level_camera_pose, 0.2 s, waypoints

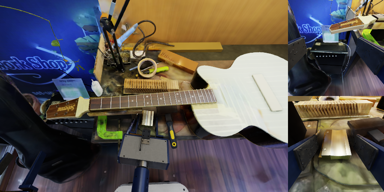R 23 517 147, 11 43 89, 99 0 -12, 64. L -341 425 9, -4 38 92, 100 0 4, 86. Camera 535, 1 89 45, 100 -2 0
R506629287511543589599500488064 L415606252496538592600500504086

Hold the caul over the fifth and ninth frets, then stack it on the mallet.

R506629287512543589599499487022
